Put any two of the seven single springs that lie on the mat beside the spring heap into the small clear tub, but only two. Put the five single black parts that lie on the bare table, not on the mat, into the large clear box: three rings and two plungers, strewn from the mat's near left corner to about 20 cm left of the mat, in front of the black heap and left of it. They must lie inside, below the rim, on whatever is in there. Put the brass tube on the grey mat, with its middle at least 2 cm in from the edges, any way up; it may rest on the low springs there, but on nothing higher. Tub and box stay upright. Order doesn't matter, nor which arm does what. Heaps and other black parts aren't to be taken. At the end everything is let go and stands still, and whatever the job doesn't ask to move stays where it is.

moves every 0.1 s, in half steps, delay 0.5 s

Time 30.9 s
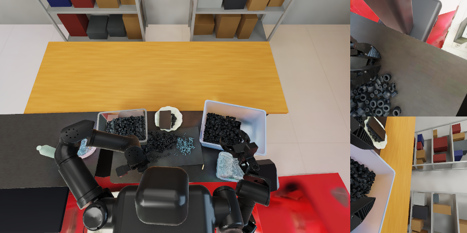C567 R572733329471528591595503530095e568753206 L456793287500600500459500591014e395684297

L499476498
L498446504
L497424510
L489398528504498499490
L481380539507498500490
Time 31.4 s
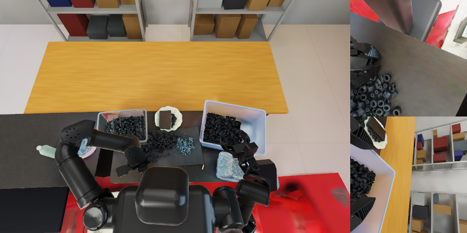C567 R572733329471528591595503530095e568753206 L456793287500600500459500591014e395684297

L472382563513498500490
L463392575513496500490
L454410592514494502490
L447426604517494502490
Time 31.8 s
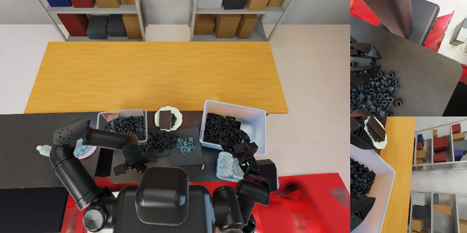C567 R572733329471528591595503530095e568753206 L454782287500600499458501591014e393676295

L442450610518492501490
L439468612517492500490
L437498606514492499490
L439522605514492499490e485522494
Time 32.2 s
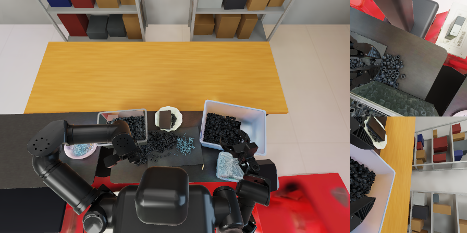C567 R572733329471528591595503530095e568753206 L448760299498600505456495590014e387663286

L451550579510494500490e492516499
L460564557508494501490
L477564527
L489554506
